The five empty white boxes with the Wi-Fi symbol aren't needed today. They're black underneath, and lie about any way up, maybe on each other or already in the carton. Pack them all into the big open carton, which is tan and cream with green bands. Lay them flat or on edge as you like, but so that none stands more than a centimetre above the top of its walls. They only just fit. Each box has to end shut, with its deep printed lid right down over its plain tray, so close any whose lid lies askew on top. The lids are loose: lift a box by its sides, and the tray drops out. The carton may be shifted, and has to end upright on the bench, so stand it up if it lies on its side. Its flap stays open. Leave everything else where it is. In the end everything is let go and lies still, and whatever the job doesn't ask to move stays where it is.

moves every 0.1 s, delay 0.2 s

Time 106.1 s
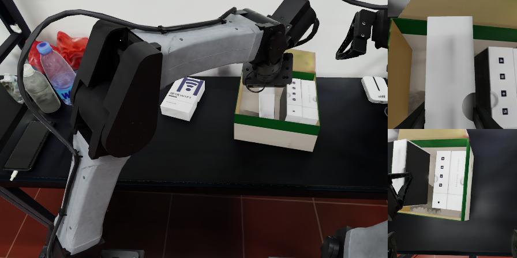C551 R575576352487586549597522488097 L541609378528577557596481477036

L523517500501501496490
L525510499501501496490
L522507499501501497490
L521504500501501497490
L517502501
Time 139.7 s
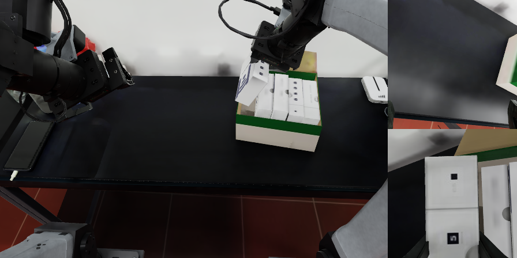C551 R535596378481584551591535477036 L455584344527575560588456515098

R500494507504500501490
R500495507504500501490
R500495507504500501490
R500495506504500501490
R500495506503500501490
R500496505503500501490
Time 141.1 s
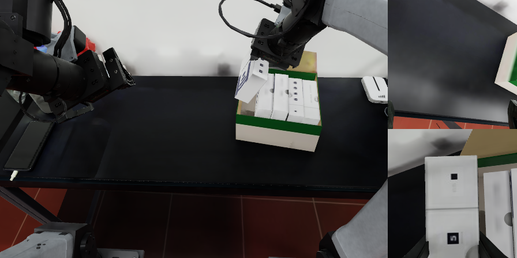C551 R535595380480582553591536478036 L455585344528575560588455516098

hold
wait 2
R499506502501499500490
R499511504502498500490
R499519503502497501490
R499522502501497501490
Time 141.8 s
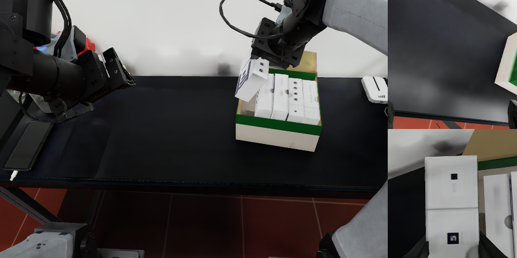C551 R536596380480582554591536479036 L455585344528575560588455516098

R501518500501497501490
R502513499501497501490
R507508497500498500490
R512505495499499498490
R509507494495500490490
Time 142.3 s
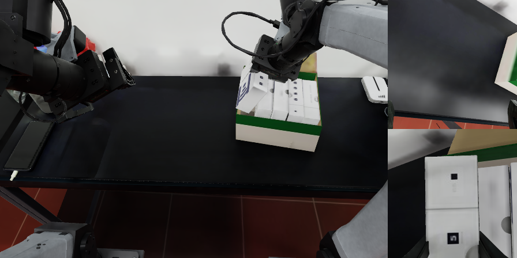C551 R536604380479582553591536480036 L455585344528575560588455516098

R504511494492501482490
R498512496491501476490
R496515498490501471490
R495520501491502474490
R495523501492503477490
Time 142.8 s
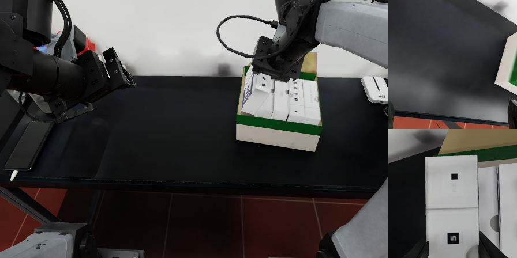C551 R537604379490585551595524480036 L455585344528575560588455516098

R496523504495503483490
R494522508498503487490
R495527507499503492490
R495531506499502495490
R496531503499501497490
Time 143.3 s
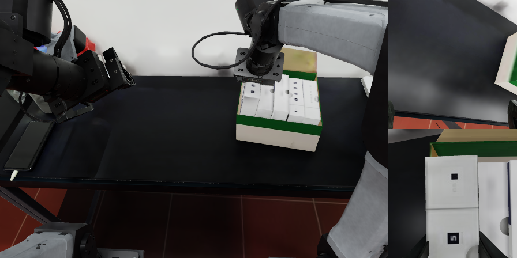C551 R534611380508588546598502480036 L455585344528575560588455516098

R496530499497501498490
R496523498496501498490
R496517498496500498490
R496515497496500498514
R496514497497500498508
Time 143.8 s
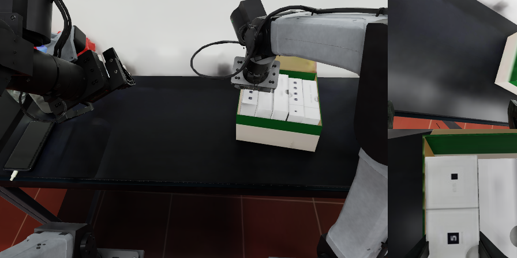C551 R534616381510588547598500479036 L455585344528575560588455516098

R496514497497500498507
R497515496496500498500
R498516495495500498500
R498516494495501498500
R499516494495501498500
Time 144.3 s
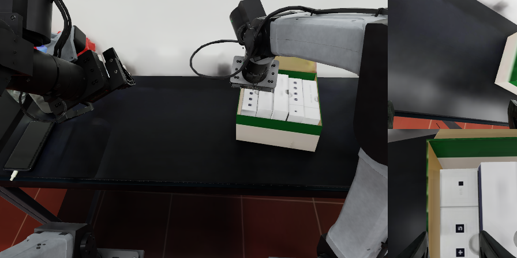C551 R533616381510587548598501479044 L455585344528575560588455516098

R502497487492501497500
R505479479490501496500
R508458473490502496540
R511441471492502496540
R509432463495502497537
R507432457496502497516
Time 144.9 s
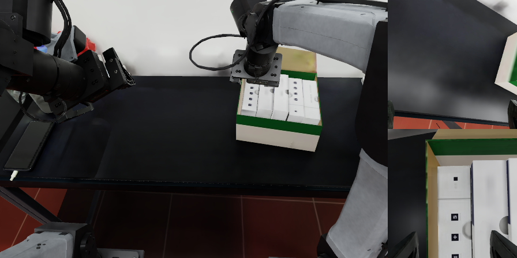C551 R534611380511589545598499479062 L455585344528575560588455516098

R503451458496502497509
R500468463497501498500
R500492473496501497500
R501505482496502497500
R502510488495502496500
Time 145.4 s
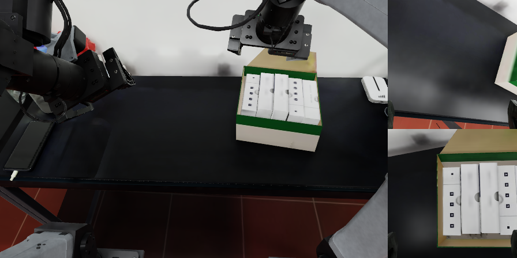C551 R534583369508586550598503479097 L455585344528575560588455516098

R502511491495502496500
R502508494496501497500
R502508494496501497500
R502508494496501497500
R502508494496501497500
R502508494496501497500
R502508494496501497500
R502507494496501497500
R501506495497501497500
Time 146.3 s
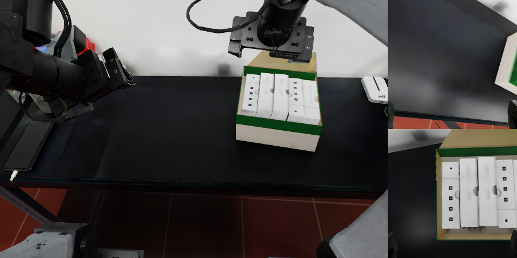C551 R534583367509587549598502478097 L455585344528575560588455516098

R501505497498501498500
R501504499
R501504499
R500503499
R500503499
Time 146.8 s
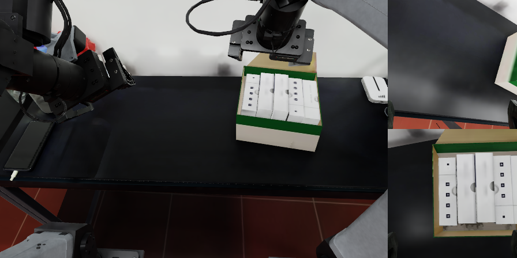C551 R534584366511587547597500478097 L455585344528575560588455516098

R500502499
R500503499
R500502500
R500502500
R500502500
R500502500
R500502500
R500502500
R500502500
R500502500
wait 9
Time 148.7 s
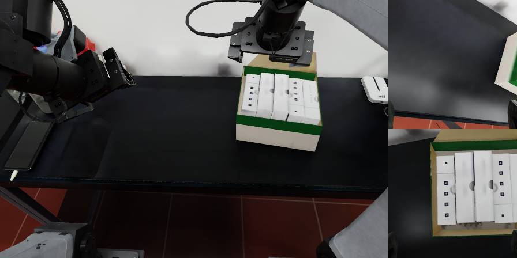C551 R534585365512588547597499477097 L455585344528575560588455516098

hold
hold
hold
hold
hold
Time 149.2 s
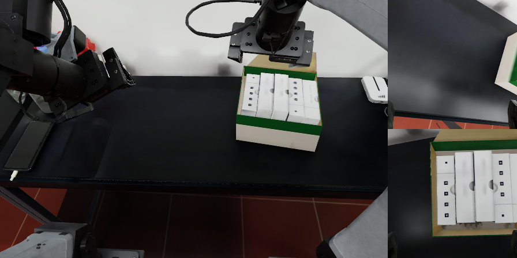C551 R534585365512588546597499477097 L455585344528575560588455516098

done
